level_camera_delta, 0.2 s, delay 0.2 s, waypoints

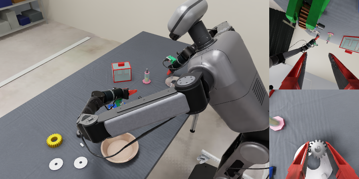R 256 854 1257, -34 86 39, 76 1 65, 42. L -23 743 921, 67 32 67, -74 30 60, 55. Camera 906, 0 63 78, 100 0 0

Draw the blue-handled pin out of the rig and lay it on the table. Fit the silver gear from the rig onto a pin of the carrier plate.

R500495499498500484458 L499500500499499500501
